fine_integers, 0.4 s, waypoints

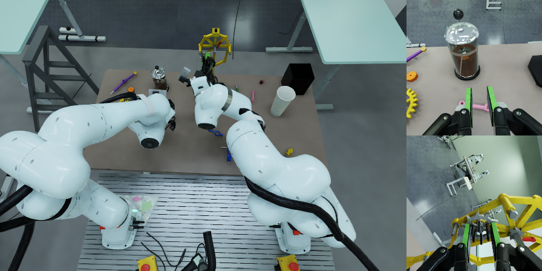R 612 25 290, 100 4 0, 2 -34 94, 33. L 521 237 109, 91 3 -41, 3 -100 0, 25. Camera -143 27 1050, 44 0 -90, 3 -100 1
61157,2544,29039,14519,10592,14836,3306,52118,23656,10934,-26300,-429,-16923,2546

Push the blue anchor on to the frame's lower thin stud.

58545,2425,28919,14591,10497,14853,3342,52118,23656,10935,-26301,-430,-16904,2612
